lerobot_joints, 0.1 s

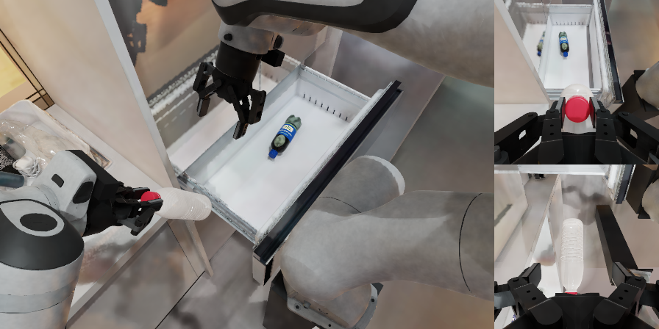R joints -1 -43 -23 -152 13 101 24, 292 -289 604, 0 50 -87, -100 0 0, 85. L joints -28 -25 -10 -154 -64 137 54, 306 -97 561, -3 -67 -74, -100 2 2, 29. Camera -10 -4 1098, 34 -42 -84, -78 -62 -1
{"right_j1.pos": -1.0, "right_j2.pos": -43.2, "right_j3.pos": -23.3, "right_j4.pos": -151.9, "right_j5.pos": 12.8, "right_j6.pos": 101.5, "right_j7.pos": 24.1, "right_grip.pos": 100, "left_j1.pos": -28.2, "left_j2.pos": -25.2, "left_j3.pos": -9.7, "left_j4.pos": -153.9, "left_j5.pos": -63.8, "left_j6.pos": 137.3, "left_j7.pos": 53.7, "left_grip.pos": 35}

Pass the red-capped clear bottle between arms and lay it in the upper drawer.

{"right_j1.pos": -1.0, "right_j2.pos": -43.2, "right_j3.pos": -23.3, "right_j4.pos": -151.9, "right_j5.pos": 12.8, "right_j6.pos": 101.5, "right_j7.pos": 24.1, "right_grip.pos": 100, "left_j1.pos": -34.1, "left_j2.pos": -24.7, "left_j3.pos": -5.7, "left_j4.pos": -157.0, "left_j5.pos": -86.4, "left_j6.pos": 138.1, "left_j7.pos": 72.4, "left_grip.pos": 0}
